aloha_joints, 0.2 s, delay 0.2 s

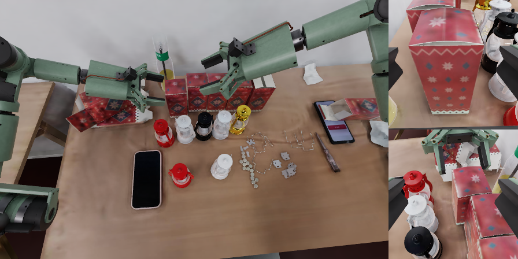R joints 148 -89 -97 -73 65 85 -42, 503 73 213, 7 84 -54, 100 -9 -1, 71. L joints 51 82 -95 -75 -78 86 63, 536 183 124, 6 -92 -38, -100 -7 0, 74. Camera 201 106 551, 43 -2 -90, -3 -100 0
[0.887, 1.426, -1.651, -1.315, -1.368, 1.495, 1.091, 0.99, 2.578, -1.557, -1.687, -1.268, 1.126, 1.486, -0.735, 0.94]

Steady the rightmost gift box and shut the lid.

[0.842, 1.402, -1.607, -1.531, -1.324, 1.507, 0.688, 0.99, 2.463, -1.399, -1.544, -1.291, 1.320, 1.602, -0.913, 1.00]
